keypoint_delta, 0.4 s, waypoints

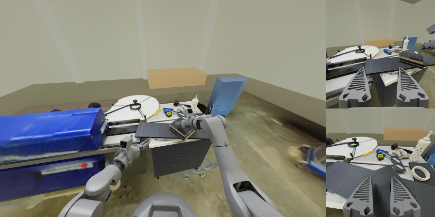R 152 552 593, -21 66 72, 96 0 27, 69. L -145 523 408, 19 37 91, 98 0 -20, 119. Base. Camera 682, 0 57 82, 100 -1 0

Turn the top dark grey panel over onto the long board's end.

R498489555501502493483501498 L500500500 B500500500
